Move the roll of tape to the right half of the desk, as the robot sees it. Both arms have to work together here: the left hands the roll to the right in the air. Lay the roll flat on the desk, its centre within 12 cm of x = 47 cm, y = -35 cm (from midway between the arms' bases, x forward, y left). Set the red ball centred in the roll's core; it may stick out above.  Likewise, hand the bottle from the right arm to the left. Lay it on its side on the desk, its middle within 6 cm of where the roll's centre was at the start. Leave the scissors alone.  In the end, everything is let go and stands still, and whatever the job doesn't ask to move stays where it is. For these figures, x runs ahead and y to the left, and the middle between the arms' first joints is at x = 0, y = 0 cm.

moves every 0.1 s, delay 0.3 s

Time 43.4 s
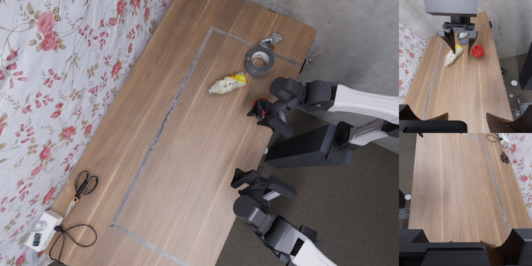C579 R548702309439571465425461553058 L539690255507559581582542462072

R498525536491512492500
R498528541490514491500
R501528534491512491500
R502530533490513490508
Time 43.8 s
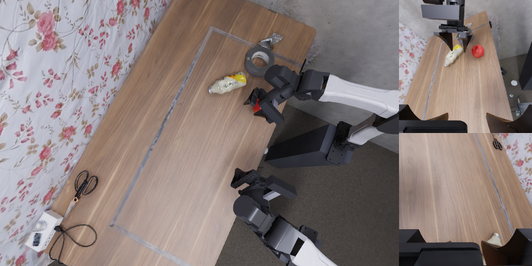C579 R547705321437571470431465563058 L539690255507559581582542462072

R502530533489513490508
R500531540489515490505
R503530534490512491500
R505531534490513490500
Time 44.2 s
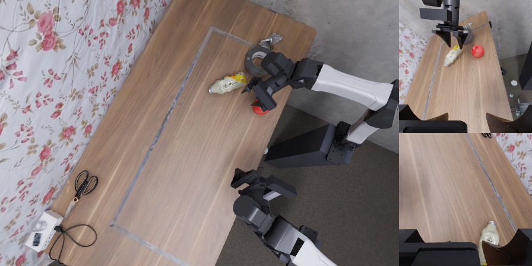C579 R545708333436572474438471573067 L539690255507559581582542462072

R504532534489513489500
R502532538488514490500
R504532533489513490500
R508533528489512490508
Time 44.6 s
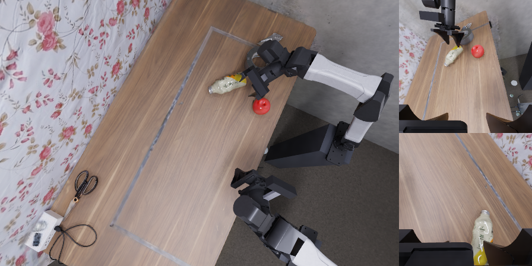C579 R544710345435573478446477581066 L539690255507559581582542462072

R508532522490510490508
R506531519491509491505
R507530518491508491500
R508531516492508491500
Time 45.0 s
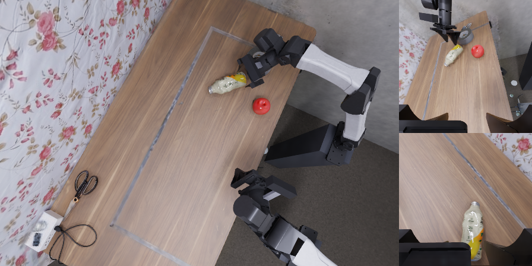C579 R543713354435574481454483587075 L539690255507559581582542462072

R508530515492507492500
R509530513492507492500
R508530512493506492500
R508530512493506492500
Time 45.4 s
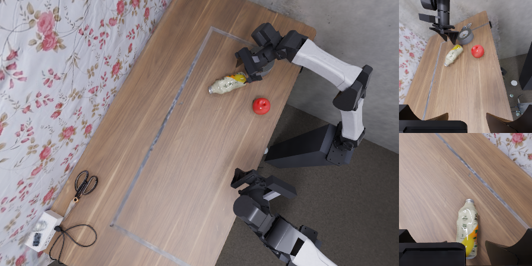C579 R542714358436574482458486590074 L539690255507559581582542462072

R508530512493506492500
R508529510494506493500
R509529508494505493500
R509528506495504493500
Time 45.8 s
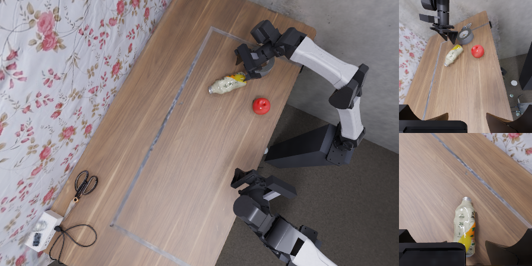C579 R542714360436575482461488591074 L539690255507559581582542462072

R509528505495503493500
R508528505495503493500
R508528506495503493500
R508525505496503494500
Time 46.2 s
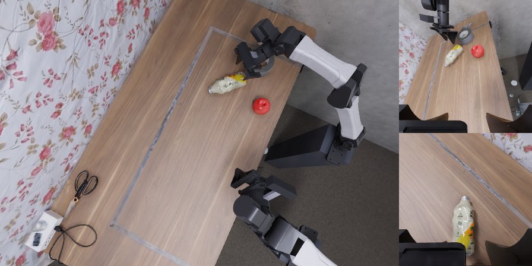C579 R542714361436575482462489592074 L539690255507559581582542462072

R507516503497502496500
R503505501
R501502500
R501502499
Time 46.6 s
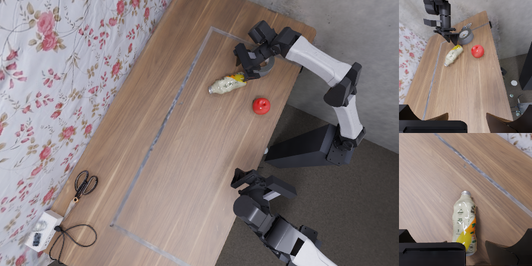C579 R544721363439577480464495593074 L539690255507559581582542462072

hold
hold
hold
hold
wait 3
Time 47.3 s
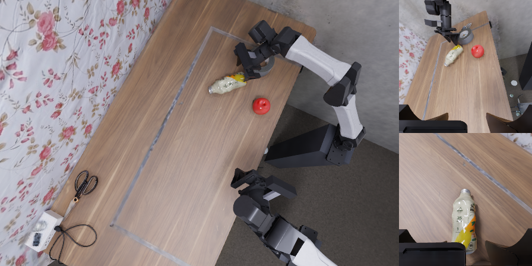C579 R545722363440577480464496593074 L539690255507559581582542462072

R499498500
R499498500
R493512497499500498500
R489523495497501496500
R486531495496501495500
R486533495497501496500
R487526494
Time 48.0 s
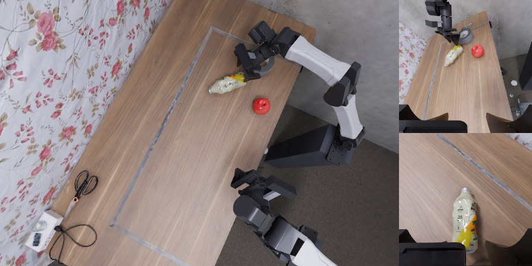C579 R545724363441578480465497594074 L539690255507559581582542462072

R488516496
R487513499
R488512501
R488511501502500503500
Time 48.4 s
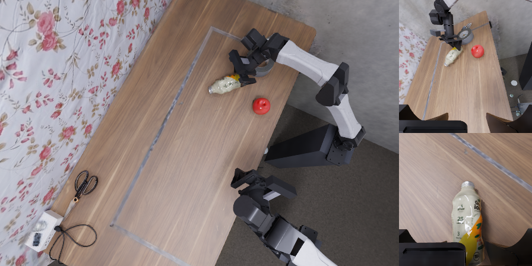C579 R543734360446581477466504594074 L539690255507559581582542462072

R488511501502499503500
R489512500
R489512500
R489512500
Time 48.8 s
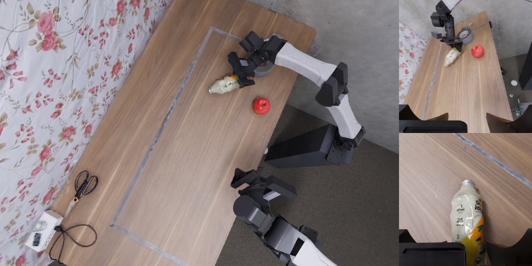C579 R543737361445581477466503594074 L539690255507559581582542462072

R490509500
R489507500
R490507500
R491506499
